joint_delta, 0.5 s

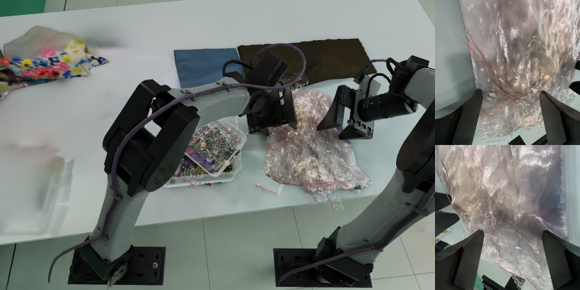R joints -26 114 76 -49 -33 -16, 337 -298 44, 27 48 -84, -8 -85 -51, 76. L joints -41 128 91 -21 14 -48, 347 -162 35, 23 -53 -82, -1 -84 54, 75. Camera -16 3 701, 42 1 -91, 1 -100 0

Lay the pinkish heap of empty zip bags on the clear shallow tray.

R495485520474487499499 L489483520500508491500
